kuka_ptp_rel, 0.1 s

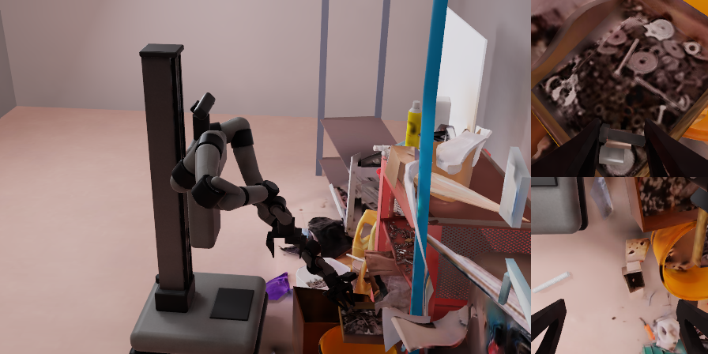R joints -54 74 -74 -142 -8 58 -57, 310 -186 46, 3 -2 -100, 100 0 3, 89. L joints -8 -24 -14 -41 -27 14 -9, 537 -134 -189, 58 -45 -68, -62 -78 -2, 36. Camera 473 -2130 1273, -11 90 -43, 99 12 0

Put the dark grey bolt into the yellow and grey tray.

L: PTP_REL {A1 -0.20, A2 -0.23, A3 0.58, A4 0.20, A5 -0.65, A6 0.11, A7 -0.05}
L: GRIP(50.9)
